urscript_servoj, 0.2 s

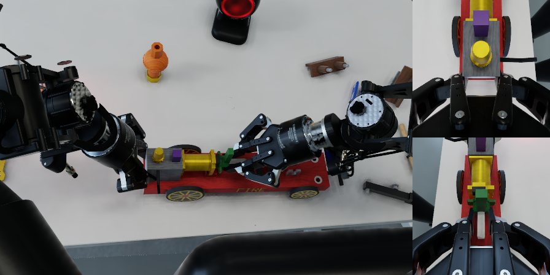R joints 76 -21 -26 83 69 3 -19, 313 -7 91, 1 70 -71, 100 -1 0, 22. L joints -83 34 37 -86 -63 -1 26, 314 141 71, 0 -51 -86, -100 1 0, 41. Camera 3 197 883, 41 -18 -89, -9 -98 16
servoj([1.3329, -0.3722, -0.4624, 1.4461, 1.2101, 0.0571, -0.3374]) # right
rq_move(189) # right
servoj([-1.4468, 0.5851, 0.6374, -1.5019, -1.1064, -0.0109, 0.4581]) # left
rq_move(134) # left

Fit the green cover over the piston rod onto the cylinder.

servoj([1.3320, -0.3541, -0.4558, 1.4422, 1.2152, 0.0490, -0.3255]) # right
rq_move(255) # right
rq_move(255) # left
